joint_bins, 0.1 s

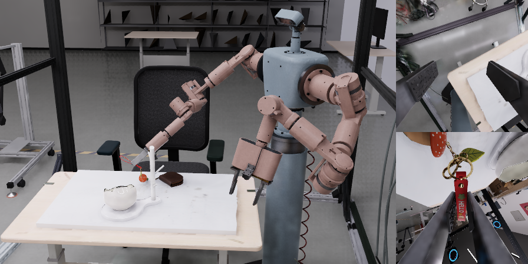R joints -43 74 34 -83 5 62 -97, 673 -203 115, 81 6 -59, 23 89 40, 16. L joints 24 50 -43 -105 120 -109 91, 428 426 218, 32 3 -95, 63 -76 19, 82. Camera 1022 1619 933, -32 -88 -34, -94 34 0

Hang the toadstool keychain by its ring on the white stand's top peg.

122 123 128 121 119 115 135 0 128 128 128 128 128 128 128 255
